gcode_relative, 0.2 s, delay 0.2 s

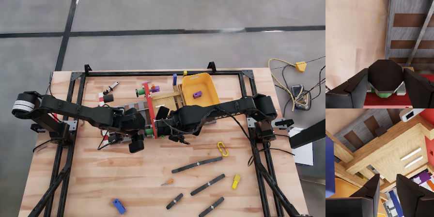R 46 -59 153, 51 13 -85, 27 91 31, 17. L 0 83 100, 11 -49 -87, 98 21 0, 38. Camera -315 -10 1017, 43 1 -90, -1 -100 -1

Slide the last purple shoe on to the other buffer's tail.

T1 G91 G1 X10.9 Y-10.3 Z9.1 A0.9 B3.4 C-3.5 S17.3
T2 G91 G1 X0.0 Y0.0 Z0.0 A0.0 B0.0 C0.0 S0.0
